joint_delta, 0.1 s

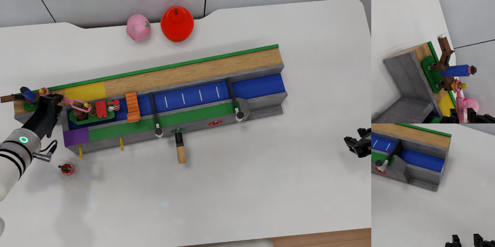R joints 6 53 -108 -120 70 61 14, 291 -315 171, 32 14 -94, 41 -91 0, 28. L joints -13 -66 128 105 154 31 50, 435 284 168, 69 -19 -70, 64 -30 71, 21. Camera 165 48 932, 25 -3 -97, -12 -99 0

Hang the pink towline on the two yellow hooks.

R500500500500500500500499 L487489507486501501505499
